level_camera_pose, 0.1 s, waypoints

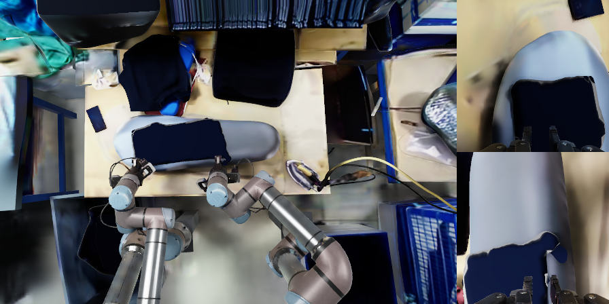R -40 1359 53, -1 90 43, 1 43 -90, 22. L -387 1358 43, -1 90 43, -2 -43 90, 22. Camera 1543, 0 100 7, 100 0 0
R490840263499590543501543410022 L403839261499590543498457590022

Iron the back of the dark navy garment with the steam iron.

R491831260499590543502543410062 L402831258499590543498457590062
